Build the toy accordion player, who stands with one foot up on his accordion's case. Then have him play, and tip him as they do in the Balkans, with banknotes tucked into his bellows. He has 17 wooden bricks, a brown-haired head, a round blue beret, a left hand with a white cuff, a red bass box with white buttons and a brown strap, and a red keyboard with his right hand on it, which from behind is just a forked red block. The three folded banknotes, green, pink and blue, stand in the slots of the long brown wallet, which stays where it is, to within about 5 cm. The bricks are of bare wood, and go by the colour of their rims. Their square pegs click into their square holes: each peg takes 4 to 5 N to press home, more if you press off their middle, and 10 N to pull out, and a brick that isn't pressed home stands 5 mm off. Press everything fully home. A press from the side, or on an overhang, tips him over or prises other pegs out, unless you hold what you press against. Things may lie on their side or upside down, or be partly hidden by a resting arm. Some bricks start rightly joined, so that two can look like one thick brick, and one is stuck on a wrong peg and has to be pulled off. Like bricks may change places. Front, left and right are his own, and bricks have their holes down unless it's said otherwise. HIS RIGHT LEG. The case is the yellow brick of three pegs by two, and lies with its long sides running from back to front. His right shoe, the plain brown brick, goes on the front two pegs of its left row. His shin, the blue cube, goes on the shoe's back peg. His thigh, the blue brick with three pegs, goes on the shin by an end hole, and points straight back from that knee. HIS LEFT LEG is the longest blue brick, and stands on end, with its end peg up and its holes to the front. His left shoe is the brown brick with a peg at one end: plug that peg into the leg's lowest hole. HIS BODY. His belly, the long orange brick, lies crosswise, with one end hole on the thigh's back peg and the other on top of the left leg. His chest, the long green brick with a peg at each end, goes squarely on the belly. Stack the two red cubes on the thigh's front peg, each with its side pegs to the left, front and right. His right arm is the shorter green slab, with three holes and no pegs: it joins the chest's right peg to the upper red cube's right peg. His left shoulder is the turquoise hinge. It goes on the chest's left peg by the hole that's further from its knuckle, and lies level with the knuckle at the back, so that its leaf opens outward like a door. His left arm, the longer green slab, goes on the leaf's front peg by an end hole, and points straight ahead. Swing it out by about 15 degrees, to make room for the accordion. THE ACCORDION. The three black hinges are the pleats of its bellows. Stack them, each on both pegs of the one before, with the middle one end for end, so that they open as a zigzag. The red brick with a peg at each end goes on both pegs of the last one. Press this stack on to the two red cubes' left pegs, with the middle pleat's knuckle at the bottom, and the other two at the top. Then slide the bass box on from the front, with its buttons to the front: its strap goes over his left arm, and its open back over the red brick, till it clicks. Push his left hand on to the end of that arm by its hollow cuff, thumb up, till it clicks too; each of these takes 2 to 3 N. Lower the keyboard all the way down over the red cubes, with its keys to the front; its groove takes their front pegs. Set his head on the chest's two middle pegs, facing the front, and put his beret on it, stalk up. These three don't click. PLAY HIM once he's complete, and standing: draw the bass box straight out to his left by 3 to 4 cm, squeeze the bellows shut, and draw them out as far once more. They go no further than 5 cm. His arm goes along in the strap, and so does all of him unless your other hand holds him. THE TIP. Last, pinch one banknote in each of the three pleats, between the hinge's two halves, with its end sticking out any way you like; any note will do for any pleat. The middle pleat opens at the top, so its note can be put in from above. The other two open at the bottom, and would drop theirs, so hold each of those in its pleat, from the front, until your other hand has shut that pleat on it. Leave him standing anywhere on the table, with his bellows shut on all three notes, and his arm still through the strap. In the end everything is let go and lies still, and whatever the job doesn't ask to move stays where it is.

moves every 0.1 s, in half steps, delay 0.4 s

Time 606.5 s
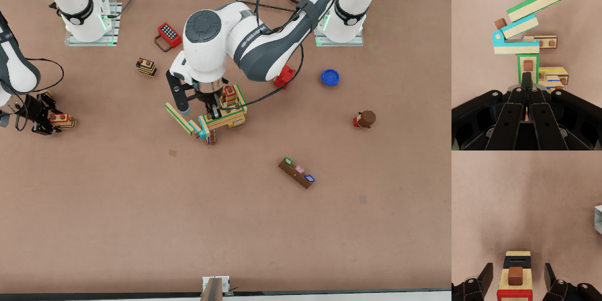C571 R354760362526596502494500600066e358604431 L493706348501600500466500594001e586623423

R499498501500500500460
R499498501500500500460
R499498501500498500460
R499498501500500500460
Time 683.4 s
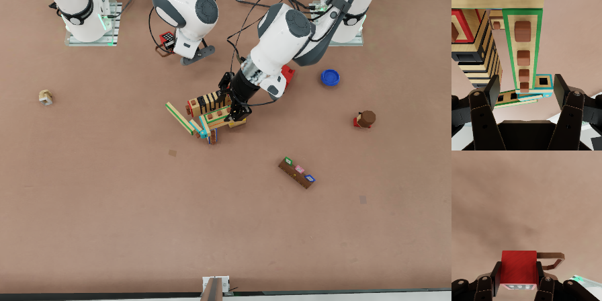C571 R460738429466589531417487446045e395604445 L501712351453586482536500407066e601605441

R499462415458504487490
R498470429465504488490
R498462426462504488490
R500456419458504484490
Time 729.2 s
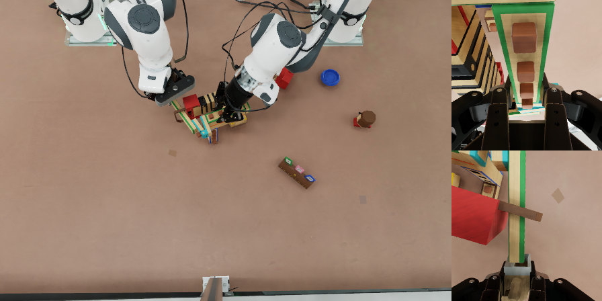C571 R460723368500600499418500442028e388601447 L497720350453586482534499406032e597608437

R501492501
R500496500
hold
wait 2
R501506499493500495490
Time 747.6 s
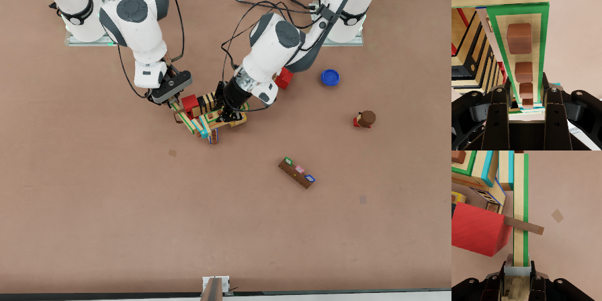C571 R462724364512598486419501441028e385600449 L497719351453587483532499405032e596608437

R514506482 L494502511
R514506482 L494502511
R514506482 L494502511
R514506482 L494502511
R514506482 L494502511
R514506482 L494502511
R514506482 L494502511
R514506482 L494502511
R509506486 L494502511
R505506490496498498490 L494502511
R508506488 L494502511
R508506485 L494502511
R509506483 L494502511
R511506482 L494502511
R517504474494498497490 L486504523503502500490
R521500467490500495490 L479504533504504502490
R528496459489500494490 L471504545506506500490
R534492451488500492490 L465506556506508500490
R538490444486500491490 L457506566508512500490
R544486436483500491490 L449508578508514500490
R549482429482500489490 L442508588510516502490
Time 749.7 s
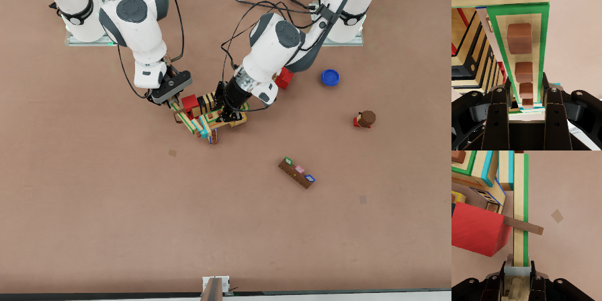C571 R462724364512598486420501440028e385600449 L497719351453587483533499405032e596608437

R555478421481500488490 L436508599511518501490
R559474414479500486490 L428510611511520501490
R566472406477500486490 L420510621514522501490
R566472406477500486490 L420510621514522501490
R565472408478502485490 L420510621514522501490
R565470408478500485490 L420510621514522501490
R567470410477500483490 L420510621514522501490
R567470410477500483490 L420510621514522501490
R568470411477502483490 L420510621514522501490
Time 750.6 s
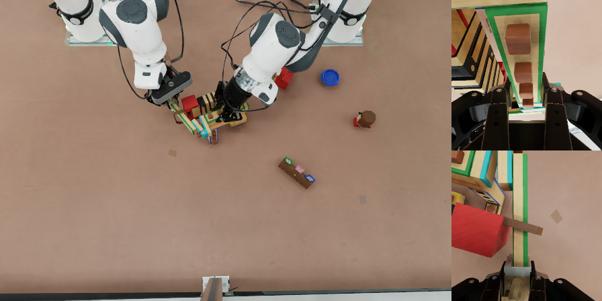C571 R462724364511598486420501440028e385600449 L497719351453587483533499405033e596608437

R568470411477502483490 L420510621514522501490
R568470411477502483490 L420510621514522501490
R568470411477502483490 L420510621514522501490
R568470411477502483490 L420510621514522501490
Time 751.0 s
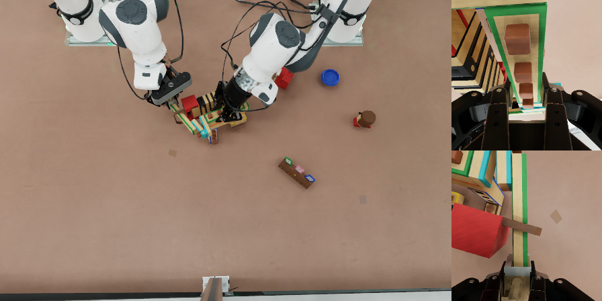C571 R462724363511598487420501440028e385600448 L497719351453587483532499405033e596608437

R568470411477502483490 L420510621514522501490
R569470413475502485490 L420510621513522502490
R569470413475502485490 L420510621513522502490
R500500500500500500490 L500500500500500500490
hold
R499498501 L500500500
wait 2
R502504496494496497490
R503508492492492494490
R505506487492492494490
R509506486492494494490
R512506489493496495490
R513506488493498495490
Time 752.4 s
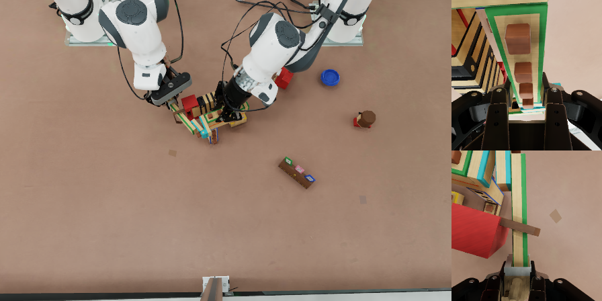C571 R461724363511599487420501440028e385600448 L497719351453587483532499405033e596608437

R519502483492498494490 L491500511501502501490
R525500474489498491490 L485500522503504500490
R530496467488498489490 L477500531503506500490
R535492461485498489490 L471502542506510500490
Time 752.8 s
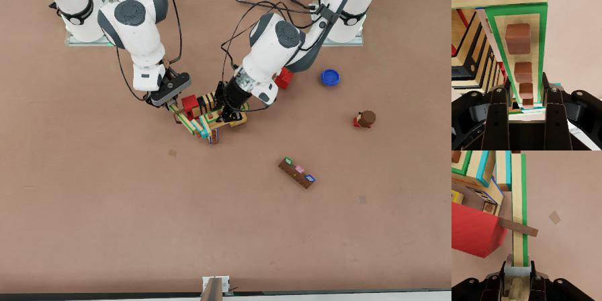C571 R461724363511598486421501438028e385600448 L497719351453587483532499405033e596608437

R541490452484498488490 L462502553506512500490
R547486447482498486490 L454502563507514502490
R551482440481498485490 L448504574508516500490
R557480432480500483490 L441504583508518500490
R563476427477500483490 L433504593510520502490
R569472418475500482490 L427506604511522501490
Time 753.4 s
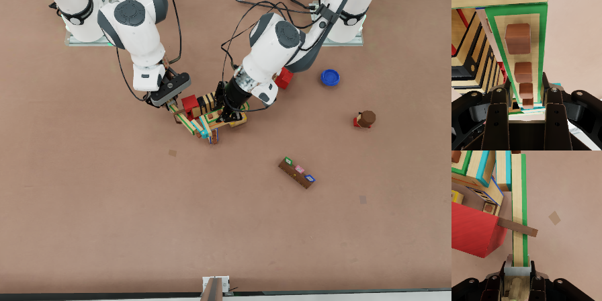C571 R461724362512598486422501438028e385600448 L497719351454587483532499405033e596608437

R574468412474500480490 L424506607511522501490
R580466406473500479490 L424506610511524501490
R583464401471502480490 L424506610511524501490
R586460398470502479490 L424506610511524501490
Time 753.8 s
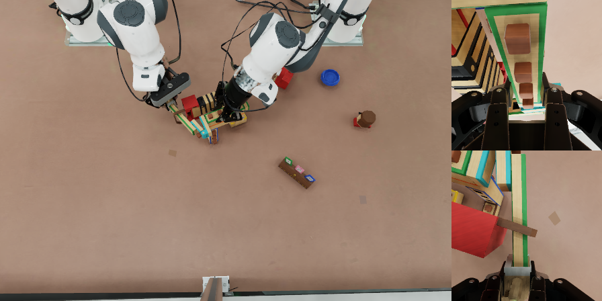C571 R461724362512598486422501437028e385600448 L497719351454587483532499405033e596608437

R587460400470502479490 L422506608511524501490
R587462400470502479490 L422506608510524502490
R586462401471502480490 L422506608510524502490
R587462402471502480490 L421506609510524502490
R572470421477502483490 L430504596508520500490
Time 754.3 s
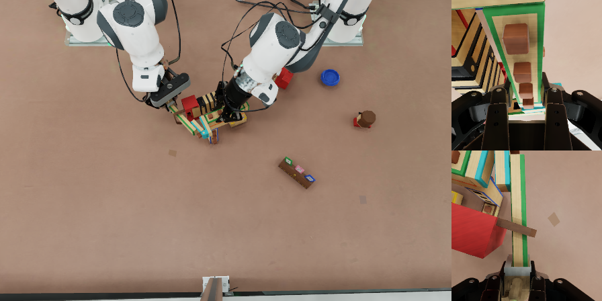C571 R461724361512598486422501437028e385600448 L497719351454587484532499405033e596608437

R558480439481500485490 L441504583507518502490
R558480442481500485490 L439504582507518502490
R551484452484500488490 L451504566506514500490
R543488461485500489490 L460502555504512502490
R538492468488500489490 L467502544504510502490
R535494473489500491490 L473502535501508501490
R531496477490500492490 L477500529501506501490
R529498482490500492490 L482500525
R525500486492500494490 L485500519501504501490
R522502488492500494490 L487500515
R520504492493500495490 L491500511499502501490
R517504495495500494490 L494498505
R517506495495500494490 L496498504
R517506495495500494490 L496498504
R517504495495500494490 L496498504
R517504495495500494490 L496498504
R517504495495500494490 L496498504
R517504495493500495490 L496498504
R517504495493500495490 L496498504
R517504495493500495490 L496498504
R517504495493500495490 L496498504
R514504498499500499490 L497498503
R511504498501498501490 L499498501500500500490
R508502500504496504490
R506502500507494507490
R504504499508494509490
R503504500508494509490
R501504499509494510490
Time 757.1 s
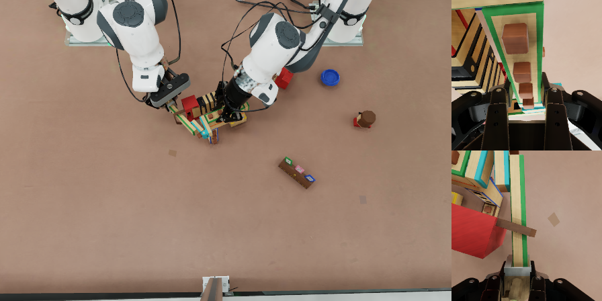C571 R461724362511598487422501437028e386600448 L497720351454587484532500405033e596608437

R499502499509494510490
R502502496507496507490
R506504492
R512502486 L496498504
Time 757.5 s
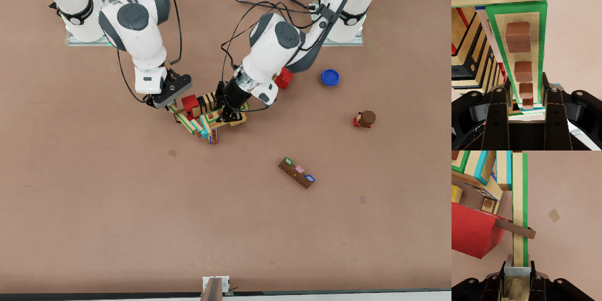C571 R460723362507599491424500435028e387601447 L497720351454587484532500405033e595608437

R518502481 L493498507500502500490
R518500478497500497490 L489498512
R518500481 L487498515501504501490
R516498482 L483500520
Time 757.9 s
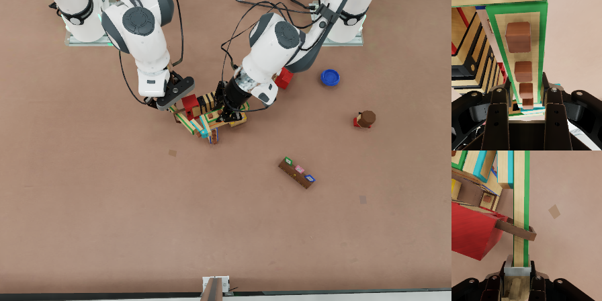C571 R460723362504600495425499434028e389601446 L497720351454587484532500405033e595608437

R519496480496500496490 L480500523
R522494477495500494490 L477500529501506501490
R524492476495500494490 L474500531504506502490
R524492476495500494490 L474500531504506502490
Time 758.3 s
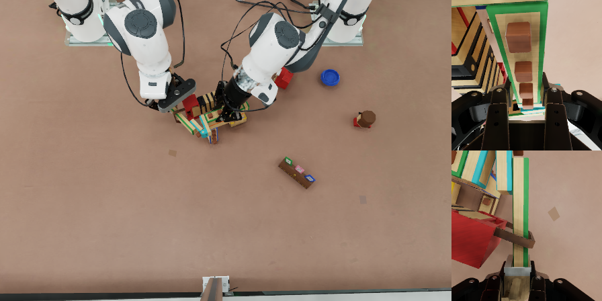C571 R461723361503600495425499434028e389602445 L497720351454587484532499405033e595608438

R524492476493500495490 L474500531504506502490
R522494480495500494490 L480500526501506501490
R519496485496500496490 L483500520
R516498488 L488498516501504501490
R515500489 L488498514
R512500492497500497490 L492498510501502501490
R510502496 L496498504
R509504498 L497498503500500500490
R509502498 L497498503
R507502496 L497498503
R507502496 L497498503
R507502496 L497498503
R507502496 L497498503
R507502496 L497498503
R507502496 L497498503
R507502496 L497498503
R507502496499500499520 L497498503500500500514
R506502495499500499520 L497498503500500500514
R506502495499500499520 L497498503500500500514
R504502496499500499512 L497498500499500501510
